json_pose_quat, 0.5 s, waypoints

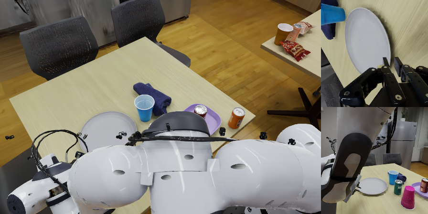R 577 329 77, 37 -64 -68, -32 60 -74, 19. Camera 79 390 907, 48 -42 -77, -66 -75 0
{"arm": {"position": [0.577, 0.329, 0.077], "rotation": [0.111, -0.229, 0.886, -0.387], "gripper": 0.019}}

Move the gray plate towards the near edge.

{"arm": {"position": [0.580, 0.333, 0.064], "rotation": [0.103, -0.242, 0.884, -0.386]}}
